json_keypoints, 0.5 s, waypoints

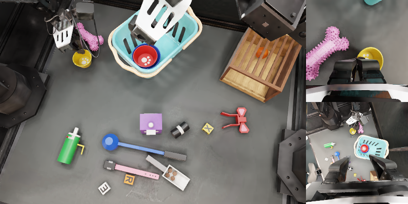R 146 52 332, 13 49 -86, 96 -26 0, 70. L 190 292 43, -12 -34 -93, -86 -43 27, 3. Camera -115 -29 700, 28 8 -96, 24 -97 -1
{"right": {"points": [129.7, -6.3, 435.1, 102.3, 64.3, 331.7, 189.2, 40.6, 331.7]}, "left": {"points": [204.2, 333.7, 154.7, 180.2, 287.5, 46.0, 199.9, 297.4, 39.9]}}

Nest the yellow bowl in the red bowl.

{"right": {"points": [130.4, -7.9, 434.5, 102.5, 63.7, 331.7, 190.4, 40.0, 331.6]}, "left": {"points": [228.3, 301.6, 269.9, 200.0, 259.8, 160.6, 218.4, 265.7, 155.4]}}
